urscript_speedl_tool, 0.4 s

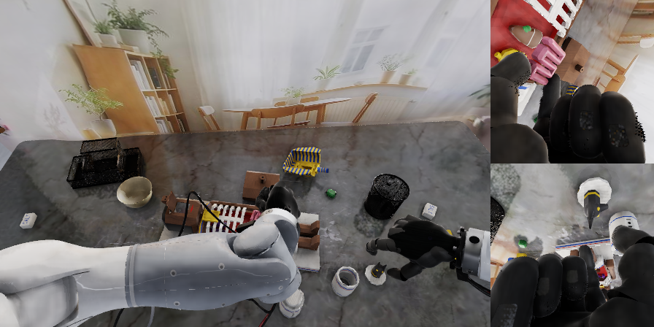R 292 622 260, -43 87 -23, 44 -2 -90, 36, tips -20 -127 217, -5 -166 202, -6 -114 116, 1 -118 100, 4 -112 83. L 40 598 355, -26 96 13, 28 -5 96, 27, tips -15 149 195, -5 175 186, -14 134 98, -5 130 90, 3 129 80. Camera 711, -1 75 66, 100 2 0

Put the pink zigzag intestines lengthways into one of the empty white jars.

speedl(in_tool([0.000, 0.000, 0.001, 0.00, 0.00, 0.00]), a=5) # right
rq_move(149) # right
set_thumb([0.000, 0.000, 0.000]) # right
set_index([0.000, 0.000, 0.000]) # right
set_middle([0.000, 0.000, 0.000]) # right
set_ring([0.000, 0.000, 0.000]) # right
set_little([0.000, 0.000, 0.000]) # right
speedl(in_tool([0.017, -0.053, -0.008, 0.14, -0.68, 0.27]), a=5) # left
rq_move(255) # left
set_thumb([0.000, 0.000, 0.000]) # left
set_index([0.000, 0.000, 0.000]) # left
set_middle([0.000, 0.000, 0.000]) # left
set_ring([0.000, 0.000, 0.000]) # left
set_little([0.000, 0.000, 0.000]) # left
